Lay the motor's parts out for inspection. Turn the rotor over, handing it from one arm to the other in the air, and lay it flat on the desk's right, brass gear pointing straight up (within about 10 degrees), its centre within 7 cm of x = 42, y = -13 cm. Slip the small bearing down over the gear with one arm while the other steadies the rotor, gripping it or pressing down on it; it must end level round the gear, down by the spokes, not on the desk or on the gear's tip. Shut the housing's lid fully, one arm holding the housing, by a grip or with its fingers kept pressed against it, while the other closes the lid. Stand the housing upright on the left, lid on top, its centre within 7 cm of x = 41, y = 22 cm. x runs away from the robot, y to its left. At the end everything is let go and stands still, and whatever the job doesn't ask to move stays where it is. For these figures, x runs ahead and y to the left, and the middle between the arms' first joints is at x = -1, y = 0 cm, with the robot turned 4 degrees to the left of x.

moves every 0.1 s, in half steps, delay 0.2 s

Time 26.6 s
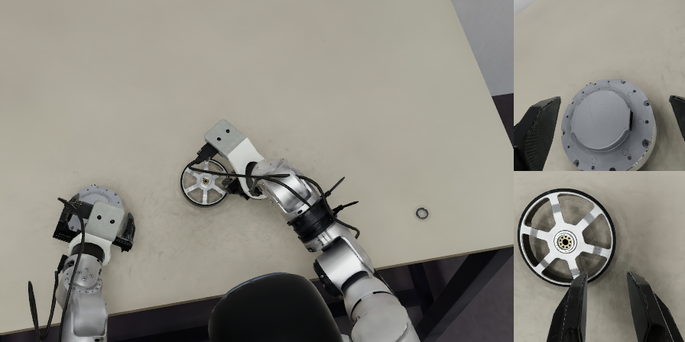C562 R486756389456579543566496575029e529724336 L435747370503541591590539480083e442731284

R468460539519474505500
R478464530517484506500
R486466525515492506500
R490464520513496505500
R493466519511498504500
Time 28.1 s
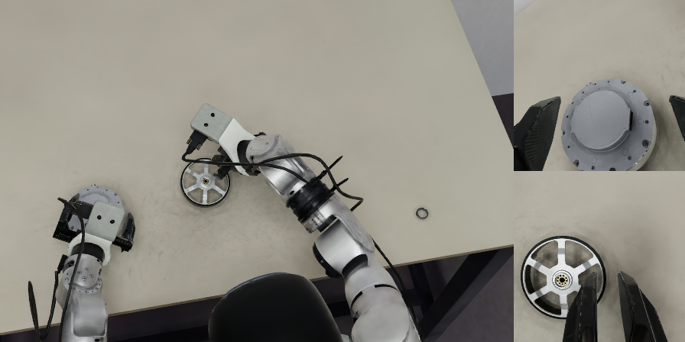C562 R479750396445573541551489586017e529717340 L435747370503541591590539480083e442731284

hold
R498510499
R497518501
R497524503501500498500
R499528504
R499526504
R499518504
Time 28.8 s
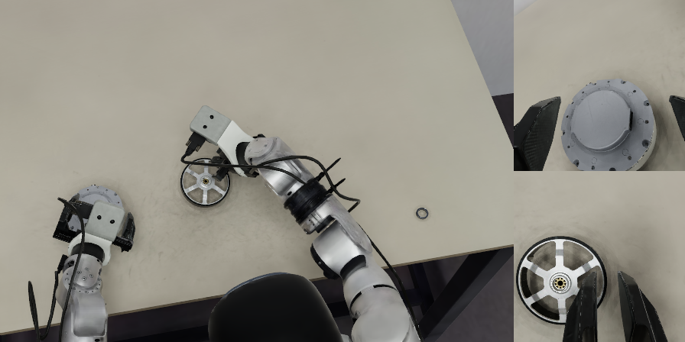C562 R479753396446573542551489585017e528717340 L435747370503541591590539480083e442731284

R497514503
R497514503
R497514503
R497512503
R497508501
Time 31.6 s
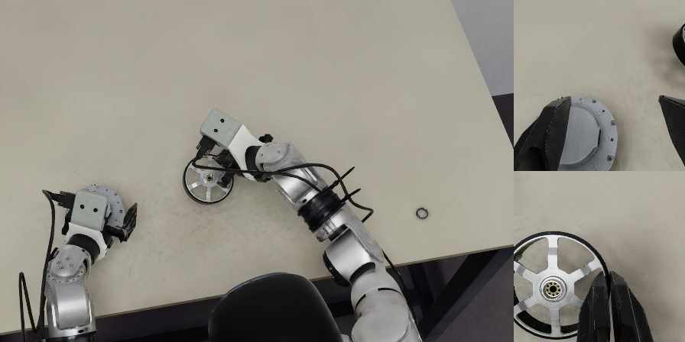C562 R480750394434563542548493587004e533722337 L441741370527540588596500471064e442729287

R493388467530478584497 L550464493485518417476
R498390467530480584497 L548464493485518417483
R501392464530480584497 L550462491486518418483
R509396465528480584497 L549462491486518418491
R515408467525482580497 L548460493488520418494
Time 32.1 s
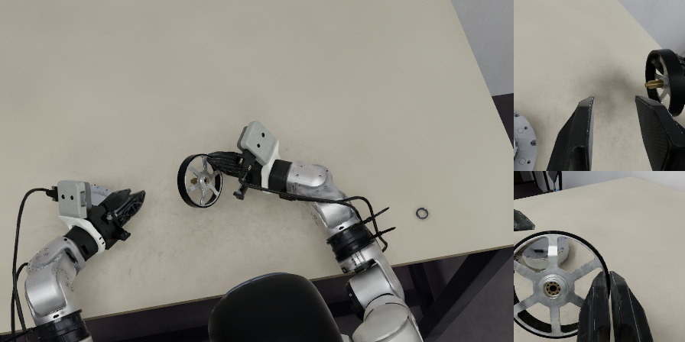C562 R477733385406509533533502594004e540733329 L451734370556522580574444463029e442727294

R518414469524484578497 L547458494488520418500
R517434477519488561497 L547464494489518427500
R519446484516494547497 L545470494489516434500
R515470493509498527497 L542480497492514448500
R511482498505500515497 L540486500494510459500
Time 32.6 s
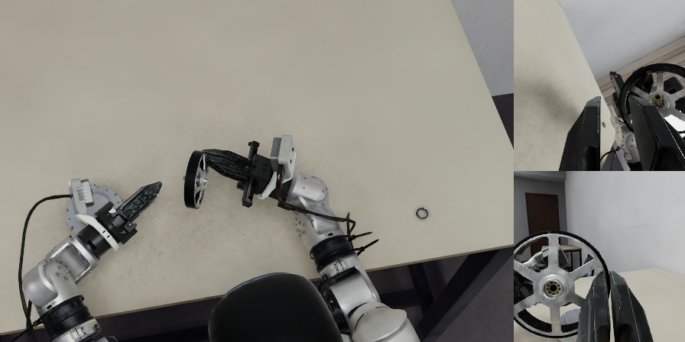C562 R477716377412456516517500598004e533735326 L461727369570492571527411464021e446726299

R507488503502502507497 L534492500497508473500
R504488501 L528494500499506480500
R504488501 L515500499498504489500
R504490501 L511500498498504493500
R504494501 L505500498
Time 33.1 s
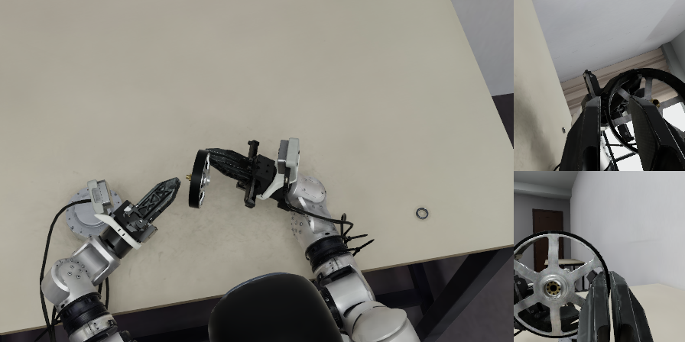C562 R478714376415449513516499599004e531735326 L467725369569477568503406466021e450727301

R502496501 L507498498
L508498497
L507496498
L507498498
L505500498
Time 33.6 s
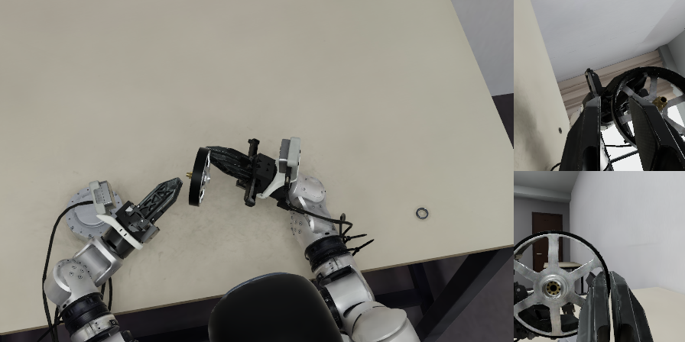C562 R479713376416447514517499599004e531735326 L468725369569476568501406466021e450727301

hold
hold
hold
hold
L507498505
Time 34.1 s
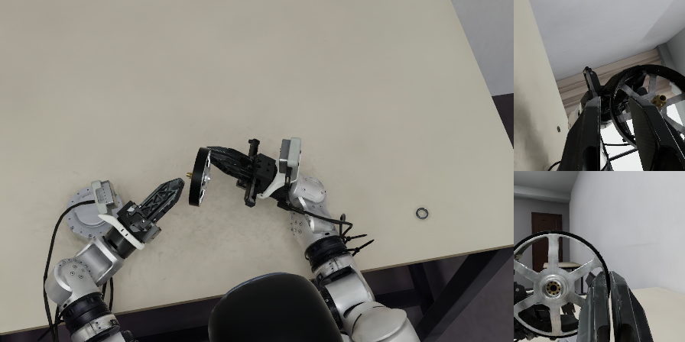C562 R479713376416447514517499599004e531735326 L469725369570476567500406466021e451728301

L511496511501498503500
L520494516
L523488517
L525490514
L522492509
L518496505
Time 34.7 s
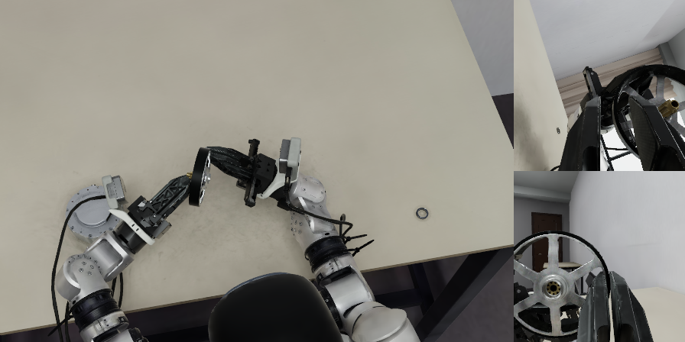C562 R479713376416447514517499599004e531735326 L473725371570476567501406467021e453728302

L512500502
L506502500
hold
L500502500499500502488
L500502500498500499488
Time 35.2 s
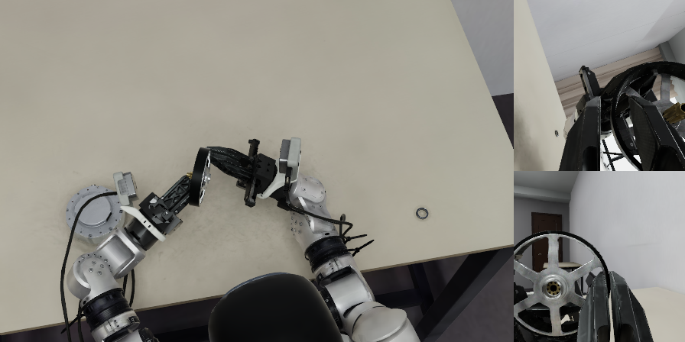C562 R479713376416447514517499599004e531735326 L477724372570476567501406466021e456729303

L500502500498500499493
hold
hold
hold
hold
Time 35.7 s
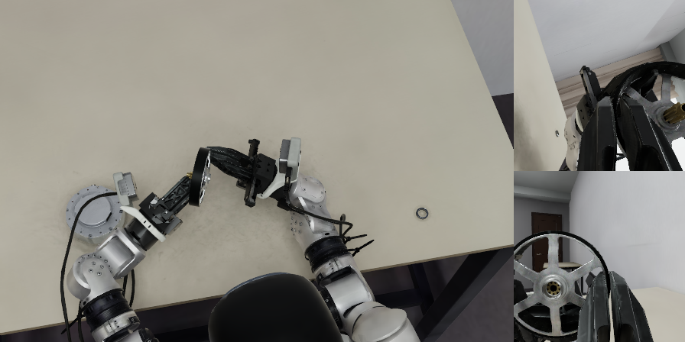C562 R479713376416447514517499599004e531735326 L476724372570477568501406466007e456730302

L500500500500500500494
L500500500500500500494
L500500500500500500495
L500500500500500500495
L500500500500500500495
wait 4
R502500501500500500514
hold
hold
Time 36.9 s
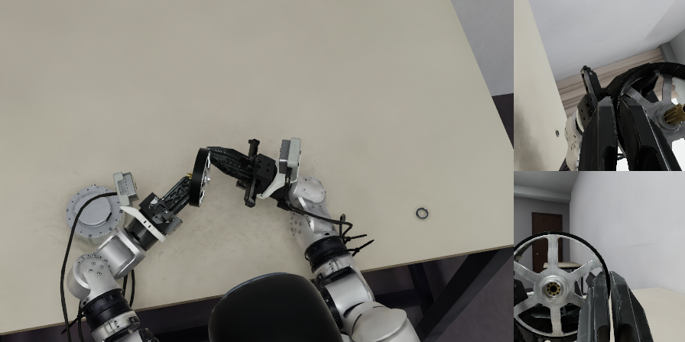C562 R479713376416447514517499599005e531735326 L477724372570477568502406466006e456730302

R502500501500500500492
R500500500500500500491
R500500500500500500495
hold
hold
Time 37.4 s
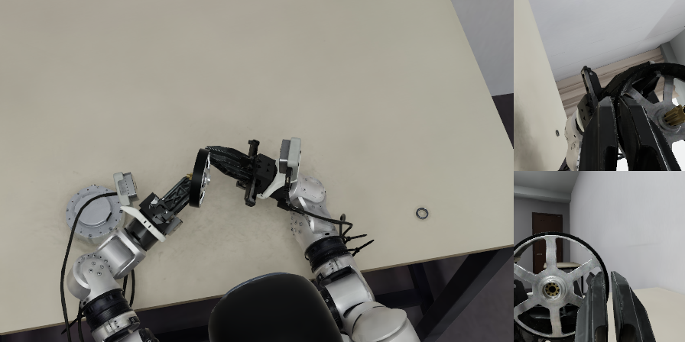C562 R479713376416447514517499599006e531735326 L477724372570477568502406466006e456730302

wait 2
R501502503500500500506
R504502501500500500506
R513504499500500500508
R524506494503500499505
R549516491498502495500 L501504503500500506495
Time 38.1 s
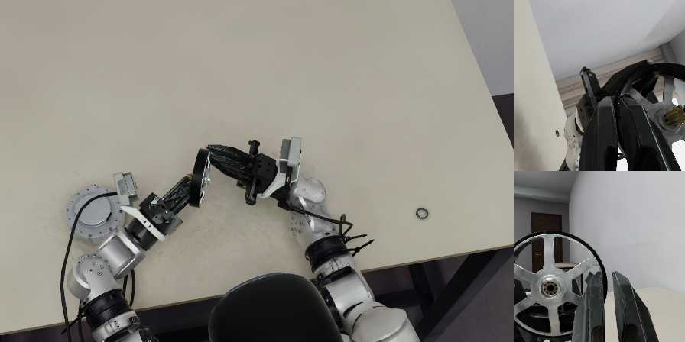C562 R479713377416447514517500598010e532735325 L477724372570477568501406466006e456730302

R568524490495506490500 L502508505501498513495
R592538490489512479505 L509524516502498533495
R606546491484518470505 L512536524505496549495
R619554492478524464507 L518550532505494566495
R622556493476526463505 L519556535506492575495
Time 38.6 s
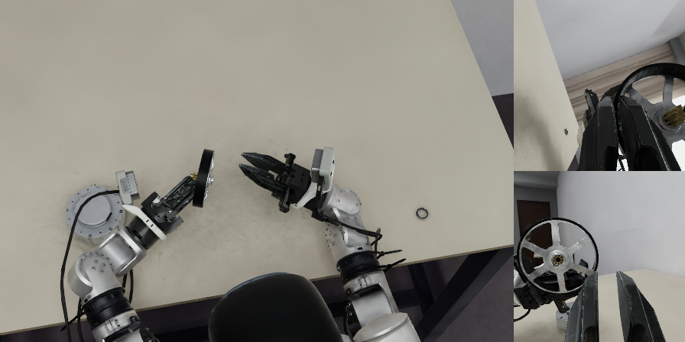C562 R494720376413458524525503597017e543738319 L477726373571483568511407466006e456729303

R627558497475528460508 L519556539507492582495
R631560499475530460506 L521554540509494583495
R636562498475532458509 L518554541509494583495
R637564499475532458507 L516554542510492581495
R641566500473532458506 L514554542510492581495
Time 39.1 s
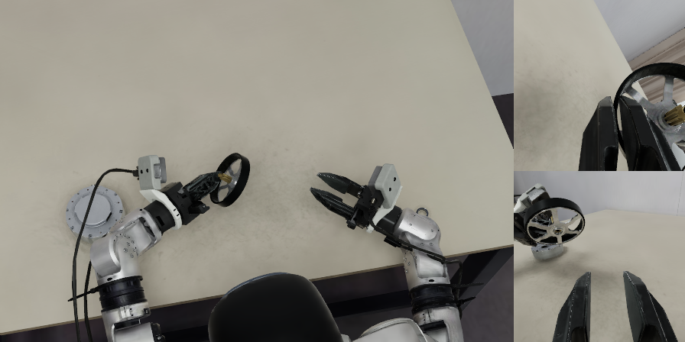C562 R523736375413494549548510587028e562736306 L482738380568520570558427465006e458727305

R643570501472534455500 L514552542510492581495
R644572499472534455500 L512554541508492580495
R644570497474534456500 L508554541509492578495
R622558495478528464500 L500552532509494566495
R601546494481522471500 L496550526508494552495
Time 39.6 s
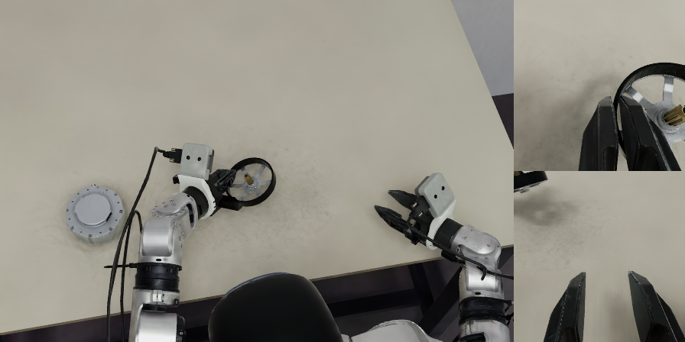C562 R552751375431532565570507571035e572729300 L487750388545550574589472465006e464725310

R564526495489514483500 L495538518508496531495
R540514496495508490500 L493528512506498517495
R520502497500504496500 L495514509505500508495
R517500496 L495506509505500508495
R514498497 L498502506504500506495
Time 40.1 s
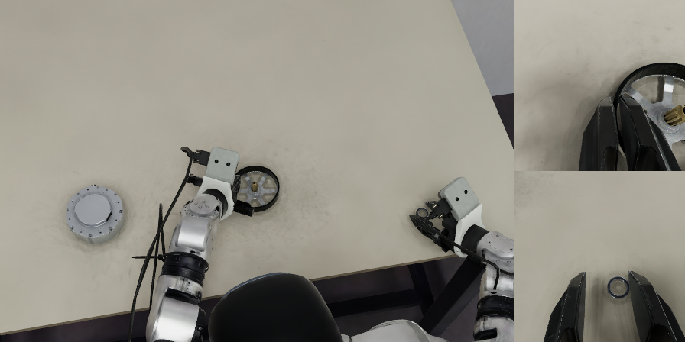C562 R566759375444548568578502562035e574726301 L487760391529558576594496467006e469722313

R514498497 L497502503502500507495
R514498497 L497502501500500506495
R510498495 L496502500500500506495
R506500496 L496502500
L496502500
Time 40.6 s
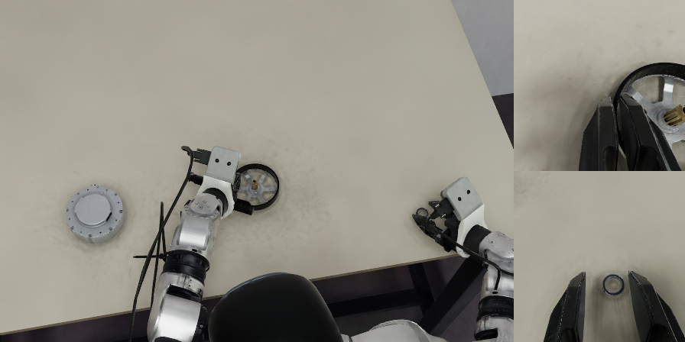C562 R567758375446548569579502561035e574726301 L487761392529557577594497467006e470721313

L496502500
L496502500
L496502500
L496502499
L496502499
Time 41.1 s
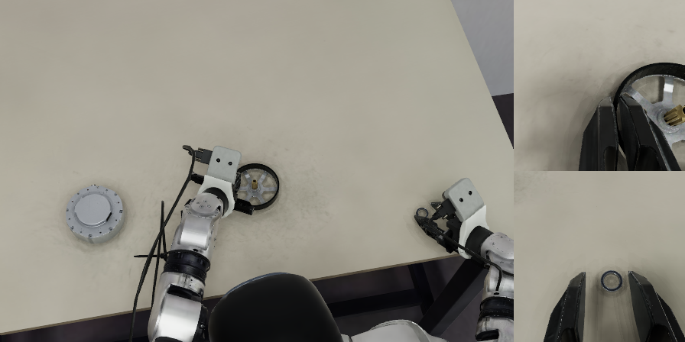C562 R568759374446548569579502561035e574726301 L487760392528557577594499466006e470720313

hold
hold
hold
R500508506
R501514509
R501516509
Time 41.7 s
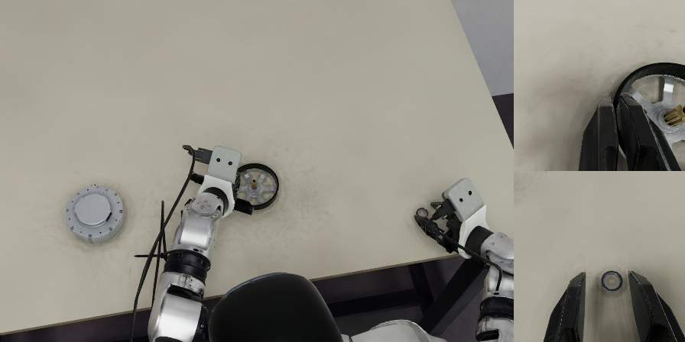C562 R568758375446548569579501561035e574726301 L487760392527558577594499467006e470720313

R499520504
R497522503
R497522503
R495520502
R496518500
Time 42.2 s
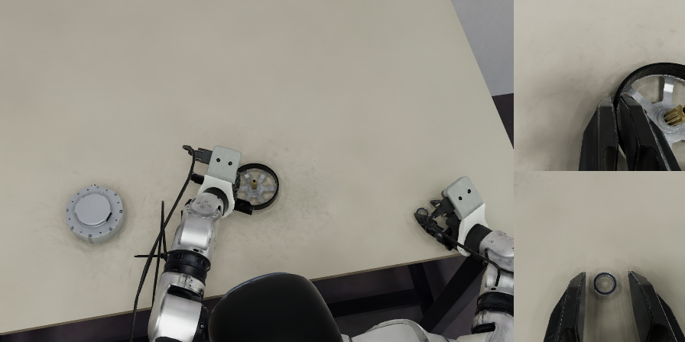C562 R568761376446548569579501561035e573727303 L487760392527557577594499467006e470721313

R494516500
R494512498498498499495
R494508498498498499495
R494506500497498501484
R494506500499500502487
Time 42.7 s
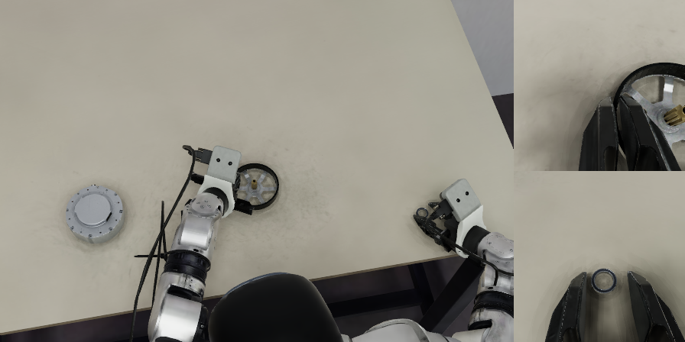C562 R568763377446549569579501561033e572727305 L487760392527557577594499467006e470721313

R496506500499500502493
R496504499
R498504499
R499504497
R499504497497500501490
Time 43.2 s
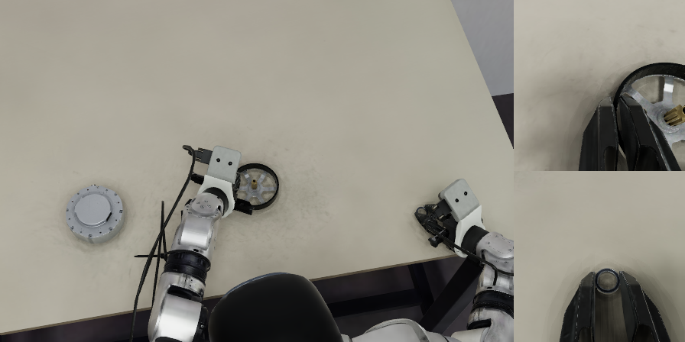C562 R568763377446548569579501562020e572727305 L487760392527557577594499467006e470721313

R499504497498500499490
R499504497498500499492
R501504498498500499492
R501504498498500499492
R501504498
hold
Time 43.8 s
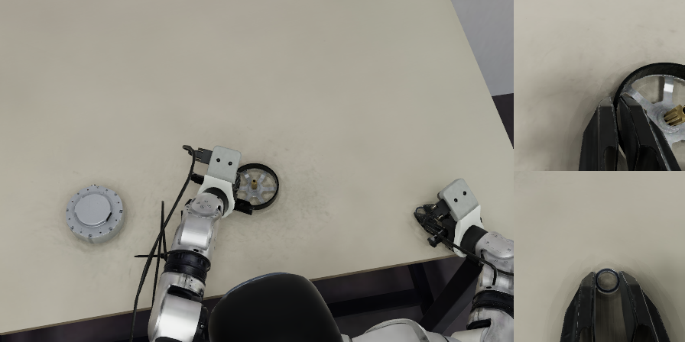C562 R568763377446548569579501562020e572727305 L487760392527557577594499467006e470721313

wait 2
R496490499
R492478499499498502490
R457464505501488503490
R430454514505480504490
R386452525509468504490
R361458528509462504490
R344464528509458504490
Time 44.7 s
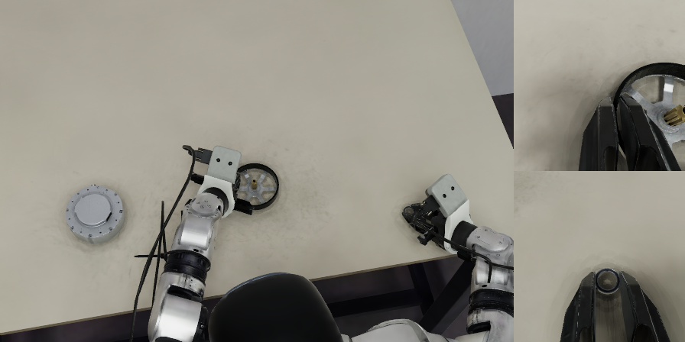C562 R559761377440550563574504567020e572727305 L487760392527557577594499467006e470721313

R343472524507458503490
R344474522507458503490
R344474522507458503490
R351478520508458501490
R358482519506462500490
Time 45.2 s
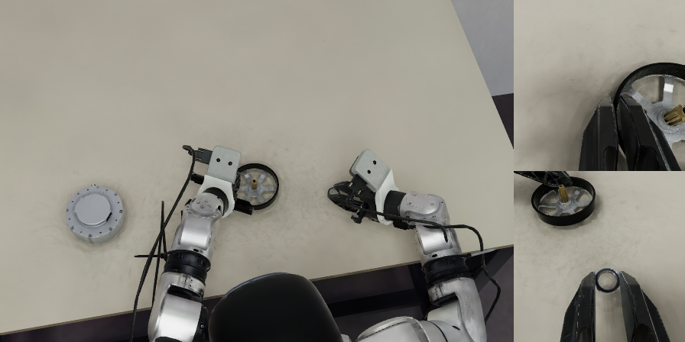C562 R525755382422545543550504587020e565729316 L487760392527557577594499467006e470721313

R387488517504470500490
R411488515506478500490
R447490514506488500490
R466488511507492503490
R483482511507496503490
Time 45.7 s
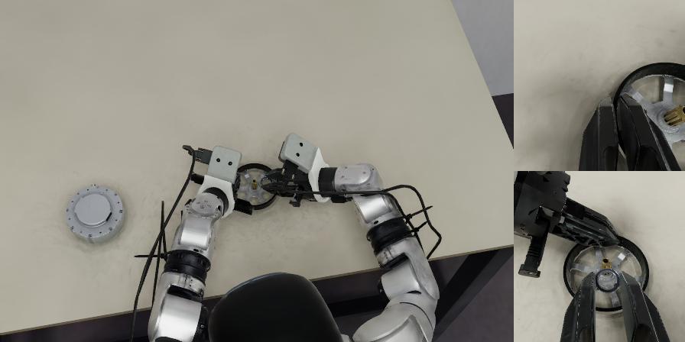C562 R499754385414545524529504596020e552729329 L487760392527557577594499467006e470721313

R486478508507496503490
R489478506507498503490
R491478507507498503490
R491478507507498503490
R491478507507496503490
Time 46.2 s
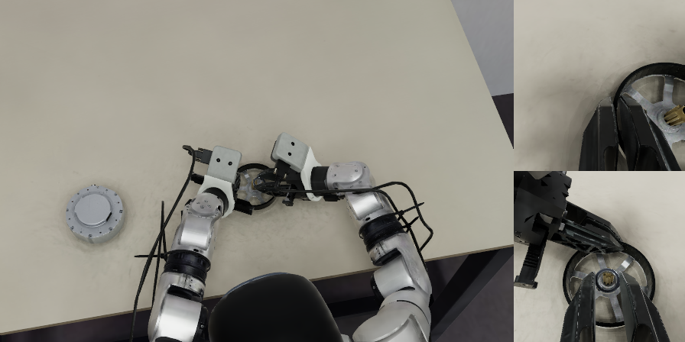C562 R497755386414545523528504596020e550728331 L487760392527557577594499467006e470721313

R492480505507498503490
R494486504506498502490
R497492503
R499496502
hold
